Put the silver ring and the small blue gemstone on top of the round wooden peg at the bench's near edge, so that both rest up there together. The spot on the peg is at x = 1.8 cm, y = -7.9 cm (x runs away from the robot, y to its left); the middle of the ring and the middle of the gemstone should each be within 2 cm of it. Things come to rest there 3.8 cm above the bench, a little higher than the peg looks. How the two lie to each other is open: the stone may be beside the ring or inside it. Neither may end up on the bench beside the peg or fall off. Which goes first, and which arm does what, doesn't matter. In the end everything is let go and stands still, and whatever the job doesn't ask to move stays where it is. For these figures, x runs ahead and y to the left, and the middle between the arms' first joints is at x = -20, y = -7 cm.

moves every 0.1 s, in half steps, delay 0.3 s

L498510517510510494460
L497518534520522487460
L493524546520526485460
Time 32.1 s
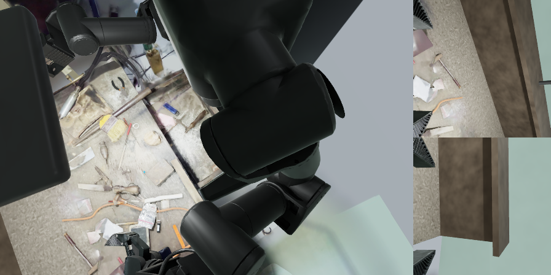C573 R341640321418530451449500586108e471631386 L441636212418557491489501599109e551625262

L491530556520524485460
L493520537513514491460
L493520537512516490460
L493530555516522486473
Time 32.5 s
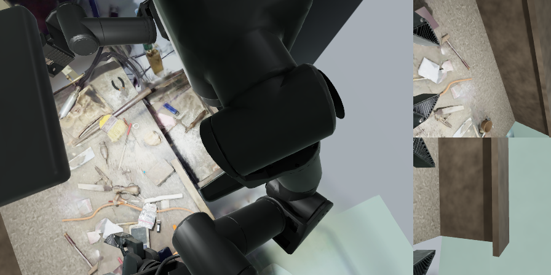C573 R341640321418530451449500586108e471631386 L440640220423563510503488599067e550624253

L495522538512514490487
L497522538510516489500
L498532555515522483500
L498522537510516489500
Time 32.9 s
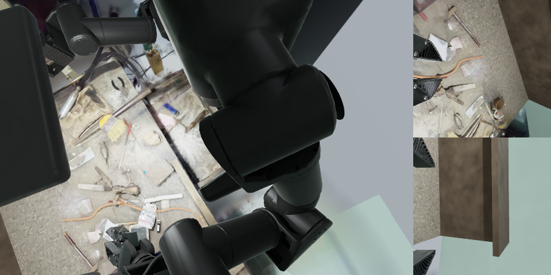C573 R341640321418530451449500586108e471631386 L439645230432568527514477596023e547622244

L498520537508516488500
L501530554513522482500
L499522538509516486500
L500522536505516485500
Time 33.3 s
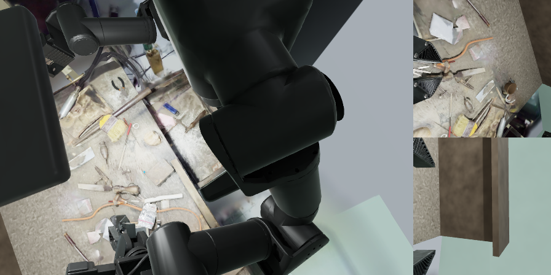C573 R341640321418530451449500586108e471631386 L439650239442571540524467591023e543620238

L503532553506522478500
L499522538504516487500
L502522532496514485500
L506532547492520476500
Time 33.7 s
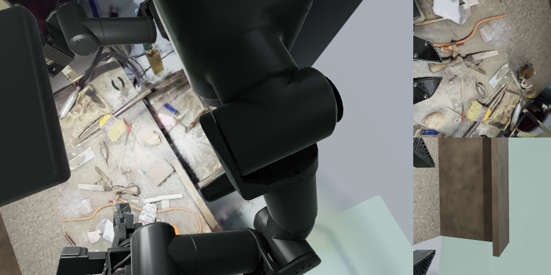C573 R341640321418530451449500586108e471631386 L440655248456574551530459586023e538618232

L505524531492516480500e453438424
L509528536485514480500e437440434
L508536542477514478500
L506522529485512486500
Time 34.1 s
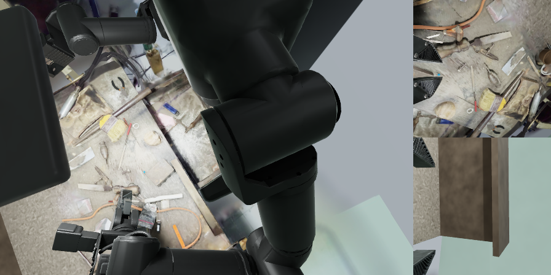C573 R341640321418530451449500586108e471631386 L440660256470578555535456582023e531611221

L504524529481510489500e439482488
L507538541473508487500e426492502
L506530534481506489500
L503534535478506491500
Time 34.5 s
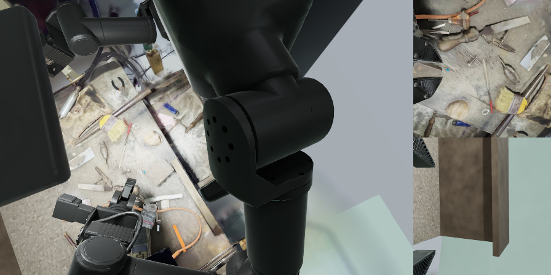C573 R341640321418530451449500586108e471631386 L442667264484588545537463585023e517604214

L503542535473504491500e437494510
L507532537484504492500e451482500
L506530516481504493500
L502530514480504495500
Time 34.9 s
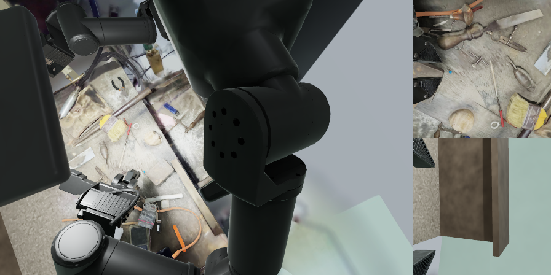C573 R341640321418530451449500586108e471631386 L443673270491594532537473589023e508604215

L503530521485504495500
L502524514487502498500e470488503
L501518512490502497500e474484498
L501514503487502498500
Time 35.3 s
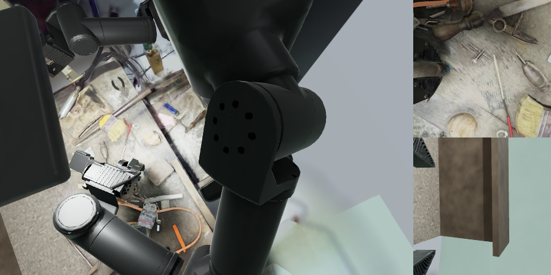C573 R341640321418530451449500586108e471631386 L444679274496598519538484591023e499603217

L498512504487500498500
L502512505488502497500
L500512504488502497500
L500512504489502499500e472488507
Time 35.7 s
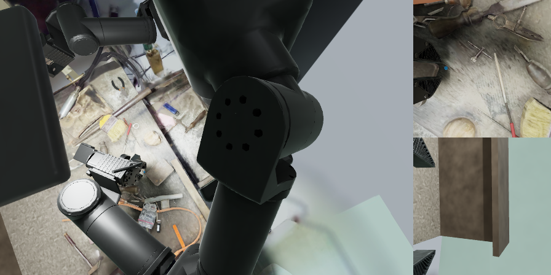C573 R341640321418530451449500586108e471631386 L444683276498599511538491592023e494601218

L500510504489502499500e473486505
L498504499492502498500
hold
hold
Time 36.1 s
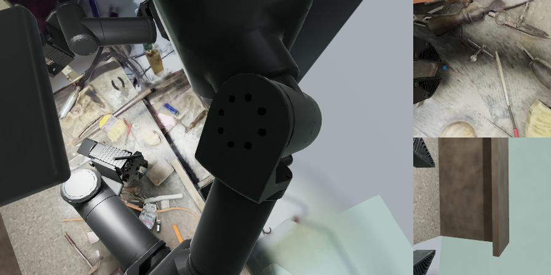C573 R341640321418530451449500586108e471631386 L445686276499600502539499592023e489601220

hold
hold
L497504501
L497510501
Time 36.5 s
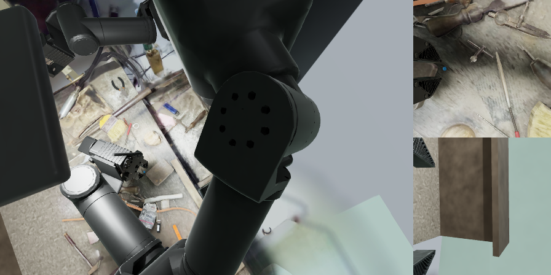C573 R341640321418530451449500586108e471631386 L444686277500600501539499592023e488600221

L496512500
L497512501
L496512500
L496512500e494494499
L496512500e494494499
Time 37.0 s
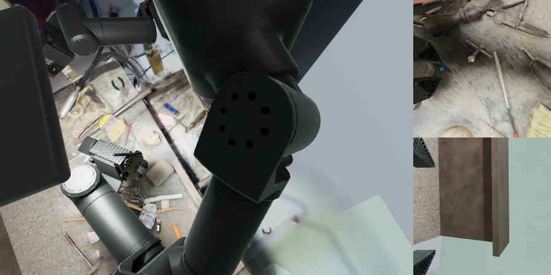C573 R341640321418530451449500586108e471631386 L444688277500600500539499592023e487601221

L495506497
L498508499
L498510499
L501512498
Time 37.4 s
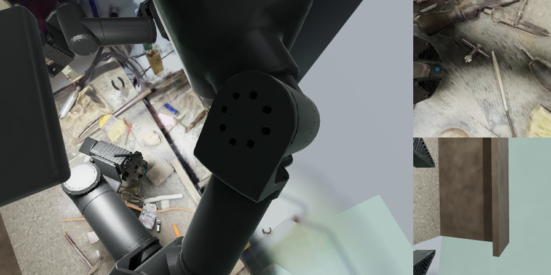C573 R341640321418530451449500586108e471631386 L443690277500600501539499592023e486601222

L502512501
L502512501
L502510501
L503508499
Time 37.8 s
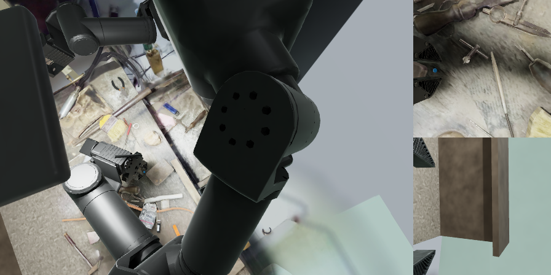C573 R341640321418530451449500586108e471631386 L443692276500600500539500592023e486601222

L502506501
L502506501
L500506500
L500506500
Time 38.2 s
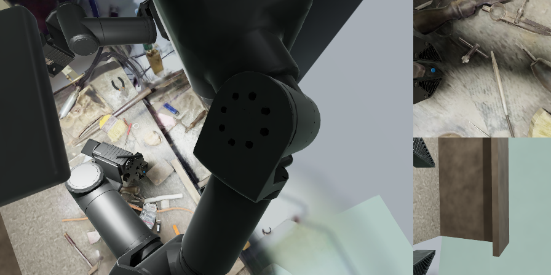C573 R341640321418530451449500586108e471631386 L443693277500600501539499592023e486602223

L502506501
L502506501
L502506501
L502508501
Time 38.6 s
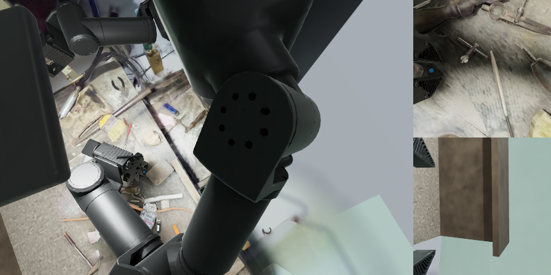C573 R341640321418530451449500586108e471631386 L442694277500600501539499592023e486602223

L500500500
hold
hold
hold
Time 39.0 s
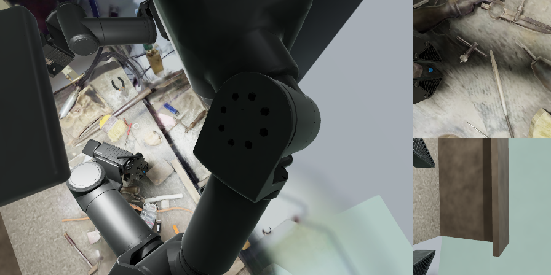C573 R341640321418530451449500586108e471631386 L442694277500600501539499592023e486602223

hold
L500502500500500500477
L500502500500500500477
L498502499500500500485
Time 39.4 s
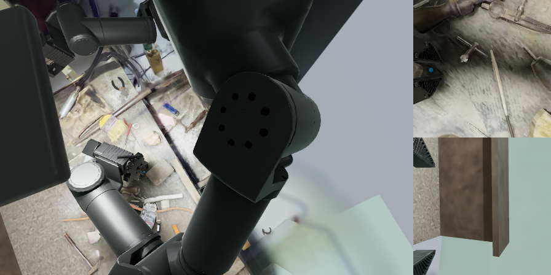C573 R341640321418530451449500586108e471631386 L443694277500600501539499592023e486602223

L499502497500500500495
L499502497500500500495
L499502497499500502495
hold
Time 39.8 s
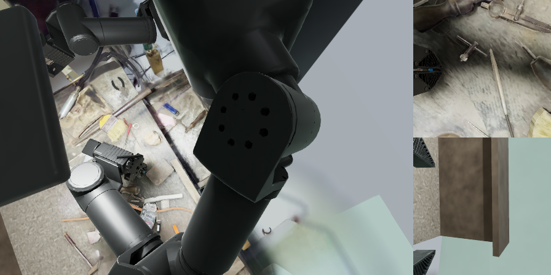C573 R341640321418530451449500586108e471631386 L442694277500600501539499592006e486602223

hold
hold
hold
L501492498
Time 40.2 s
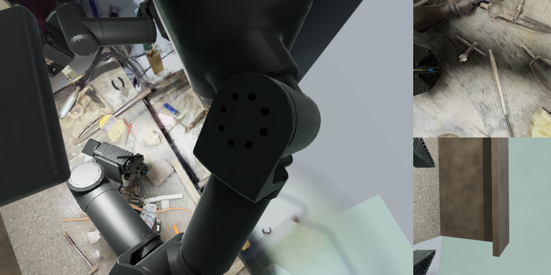C573 R341640321418530451449500586108e471631386 L442694277500600501540499592006e486602223

L501480498
L501458503500494500495
L498444504500488500495
L500440531502486501495
L501440556501486503495
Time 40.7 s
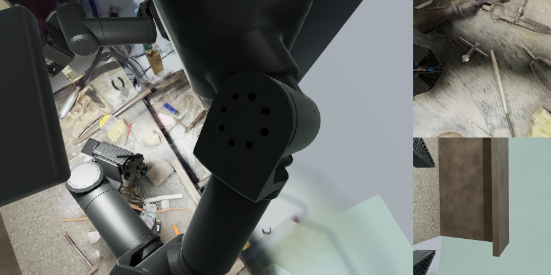C573 R341640321418530451449500586108e471631386 L443692277500600500538499592006e486601223

L508464575502490501495e471490513
L509486578502492501495e464492520
L508496562500494500495
L509500558500494500495
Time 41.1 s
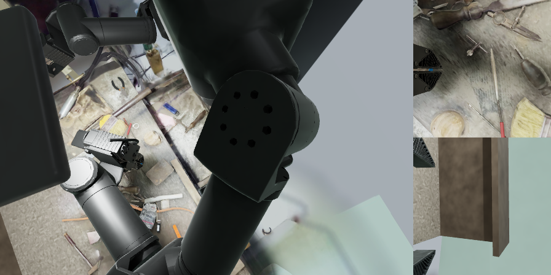C573 R341640321418530451449500586108e471631386 L443680286500600501527499596006e484600222

L509502555500494500495
L511504550501494498495e471490519
L508502539e466478510
L500504522499496502495
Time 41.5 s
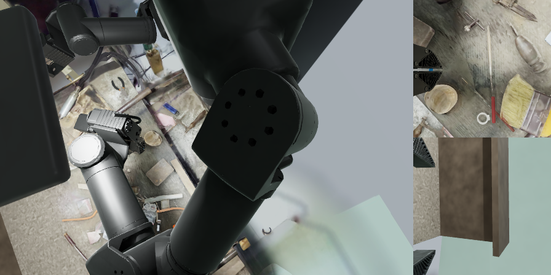C573 R341640321418530451449500586108e471631386 L444680296499600500522500597006e480600226

L503508521500494500495
L505510518500494500495e484488506
L504508515500494500495e479478503
L500502504
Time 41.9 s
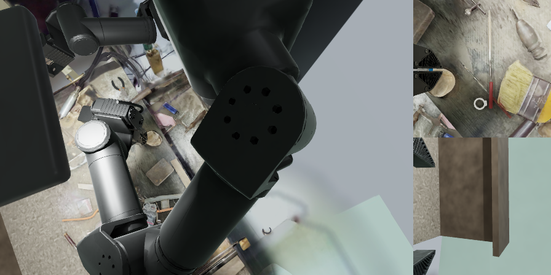C573 R341640321418530451449500586108e471631386 L445681304500600500517500599006e475599229

L502504505500498500495
L502508505502494501495
L502510505502492501495e489486499
L503510504e483478498
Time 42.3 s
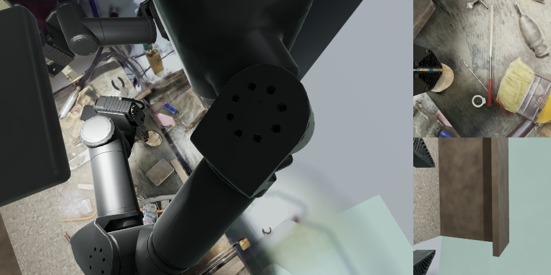C573 R341640321418530451449500586108e471631386 L445683305500600500513500599006e473597230

L500506500
hold
hold
hold
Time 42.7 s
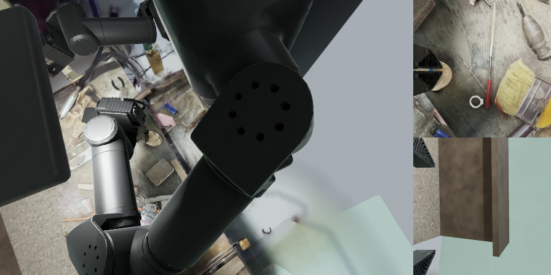C573 R341640321418530451449500586108e471631386 L445685306499600501510499600006e472595230

hold
L502500501500500500528
L502500501500500500528
L502500501500500500523
L502498501500500500509e487480500
L498488504e480474499
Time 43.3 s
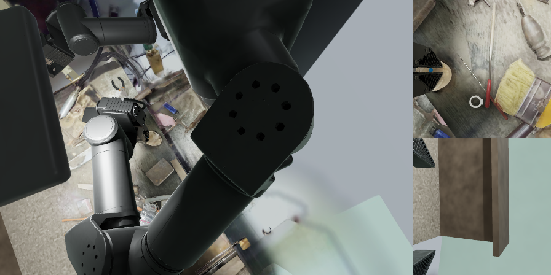C573 R341640321418530451449500586108e471631386 L445685306499600500510500600024e471594230

L495478502
L484476519500490500500
L474478534500482500500
L465488550502482501500e467496540
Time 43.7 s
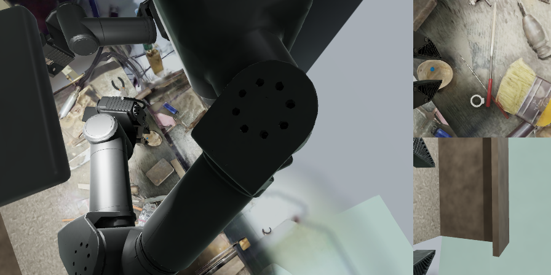C573 R341640321418530451449500586108e471631386 L445684306500600500510500600032e469593231

L461500552503484499500e464494547
L463502544500488500500
L475502528500492500500
L486510520500490500500
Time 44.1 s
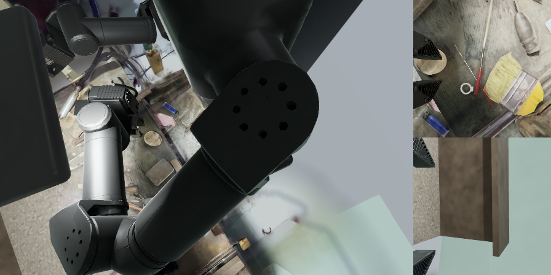C573 R341640321418530451449500586108e471631386 L440681314500600501499499600032e466592235

L487520514500488500500
L490520515500490500500e490500520
L492516512500492500500e489496517
L492512507500494500500
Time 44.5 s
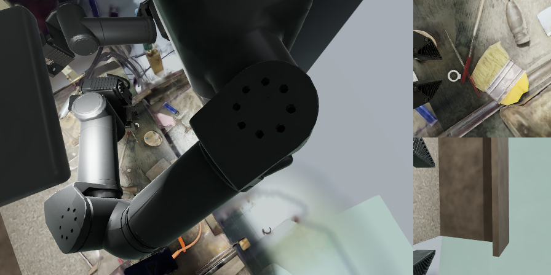C573 R341640321418530451449500586108e471631386 L435683320500600501491499600032e462593242

L495508502
L499508502500494500500
L499510502500492500500
L500512500500492500500
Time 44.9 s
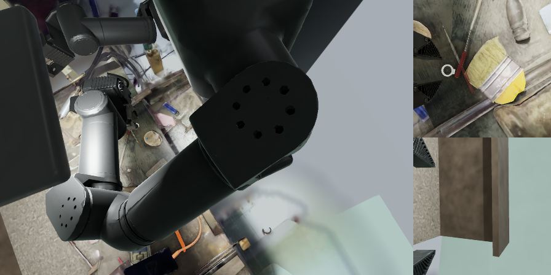C573 R341640321418530451449500586108e471631386 L434685321499600501487499599032e461594245

L500512500500492500500
L500512500500492500500
L500508500
hold
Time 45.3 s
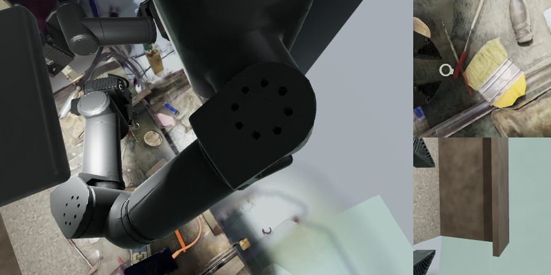C573 R341640321418530451449500586108e471631386 L434687322500600501482499598032e462595245

hold
hold
hold
hold
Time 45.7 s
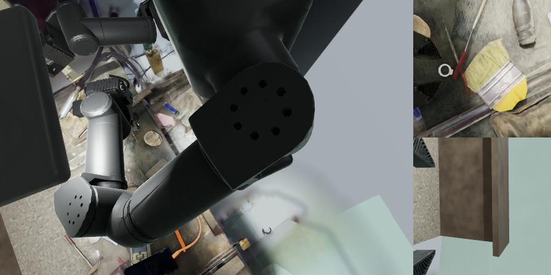C573 R341640321418530451449500586108e471631386 L434688322500600501480499598032e462596246

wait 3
L498504499
L497508501
L496512498
L498512499
L496512498
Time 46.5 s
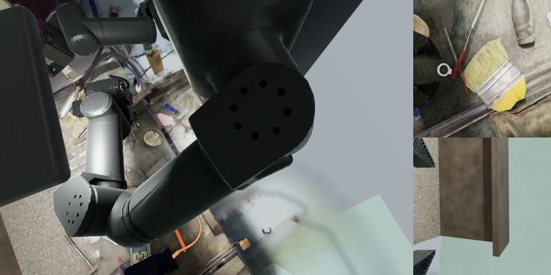C573 R341640321418530451449500586108e471631386 L433689322499600501480499598032e462596246

L496512498
L498514499
L501514498
L503514499
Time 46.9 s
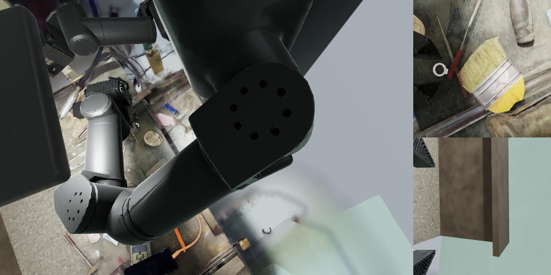C573 R341640321418530451449500586108e471631386 L432691322500600501479499598032e462596247

L503514499
L502510501
L500506500
hold
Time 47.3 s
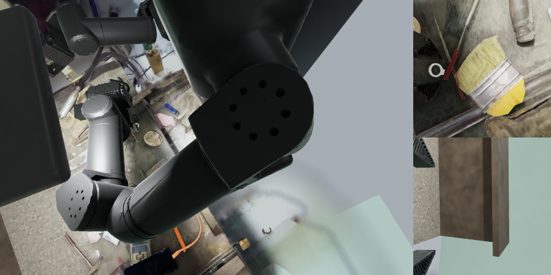C573 R341640321418530451449500586108e471631386 L432693321499600501479499598032e462597247

hold
hold
hold
hold
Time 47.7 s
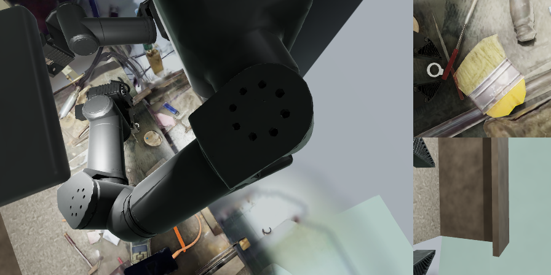C573 R341640321418530451449500586108e471631386 L432694321500600501480499598032e462598248

hold
L502500501500500500467
L500500500500500500467
L500500500500500500477
L501500498498498499480
L501500498498498499479
L500500500500500500480
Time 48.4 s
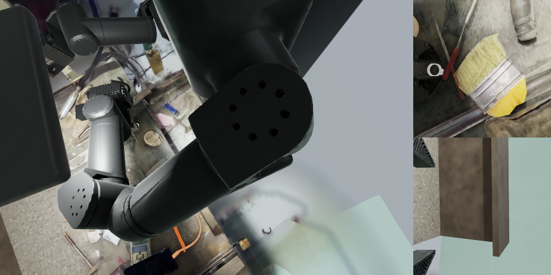C573 R341640321418530451449500586108e471631386 L432694322500600501480499598021e462598248

hold
hold
hold
hold
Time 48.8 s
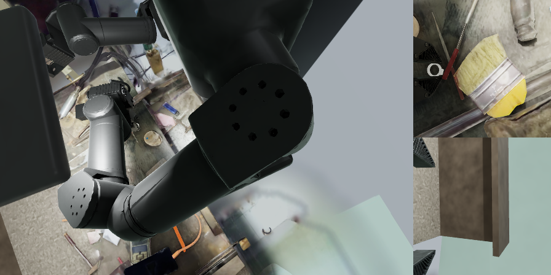C573 R341640321418530451449500586108e471631386 L432694322500600500479500598021e462598248

L500488500
L500474500
L501452498
L502436496
L520442481
L539454470
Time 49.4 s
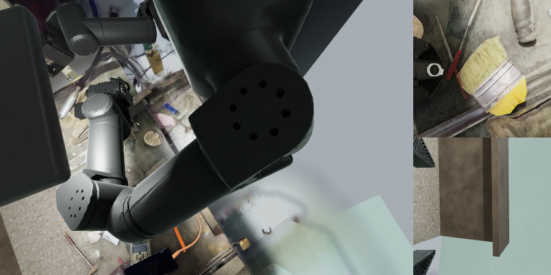C573 R341640321418530451449500586108e471631386 L433691321500600500480500598021e462597246

L544466464
L545482466
L543496466
L542502469e512480466
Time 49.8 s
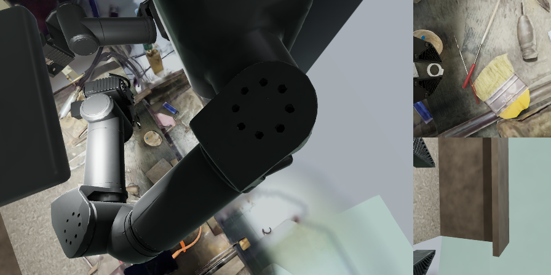C573 R341640321418530451449500586108e471631386 L440680316500600500479500598021e465593238

L534502476e502474477
L522504477
L519508485
L514510489
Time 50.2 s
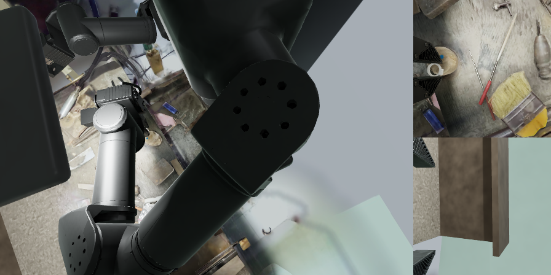C573 R341640321418530451449500586108e471631386 L447680311500600501479499598021e468592231

L513508491e495486496
L507504495e489480499
L502504496
L502508501
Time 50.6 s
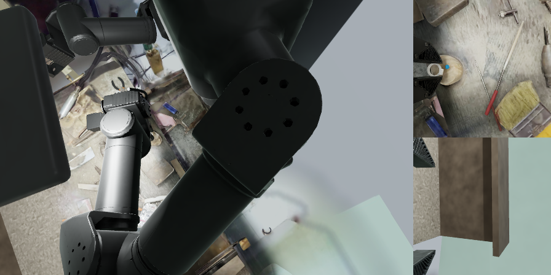C573 R341640321418530451449500586108e471631386 L450682308500600500479500598021e469590229

L503510499
L500508500
L500508500e490490506
L499508502e488488505
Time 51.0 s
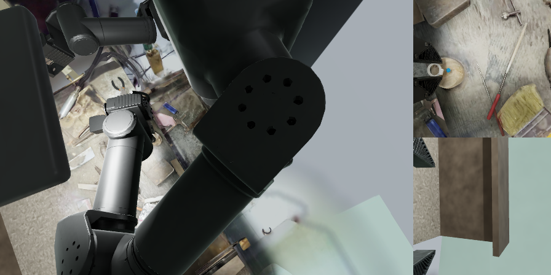C573 R341640321418530451449500586108e471631386 L451683307500600500479500598021e468588229

hold
hold
hold
hold
